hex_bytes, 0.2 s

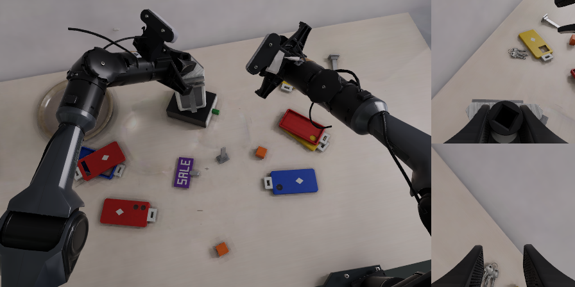R 107 561 453, -37 50 78, 51 -59 62, 32. L -66 554 418, 61 59 53, 66 1 -75, 24. Camera 764, 0 92 38, 100 0 0

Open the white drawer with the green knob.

79C6F68A49317C7847AB0800800800800800800FFF
